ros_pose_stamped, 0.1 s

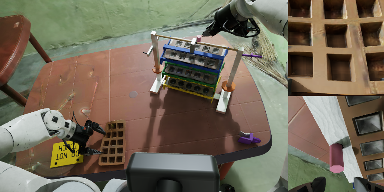R 645 -119 323, 36 49 -79, -80 60 0, 29. L 296 328 17, 0 -57 -82, -100 0 0, 82. Camera -4 -11 851, 54 17 -82, 9 -99 -14
right_pose: {position: {x: 0.6454, y: -0.1185, z: 0.3230}, orientation: {x: -0.424, y: 0.847, z: 0.145, w: 0.287}}
right_gripper: {position: 0.0294}
left_pose: {position: {x: 0.2963, y: 0.3279, z: 0.0172}, orientation: {x: 0.677, y: -0.673, z: 0.211, w: 0.211}}
left_gripper: {position: 0.0821}

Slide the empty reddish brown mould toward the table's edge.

right_pose: {position: {x: 0.6454, y: -0.1186, z: 0.3228}, orientation: {x: -0.424, y: 0.847, z: 0.144, w: 0.287}}
right_gripper: {position: 0.0304}
left_pose: {position: {x: 0.2968, y: 0.3120, z: 0.0172}, orientation: {x: 0.676, y: -0.673, z: 0.211, w: 0.213}}
left_gripper: {position: 0.0824}
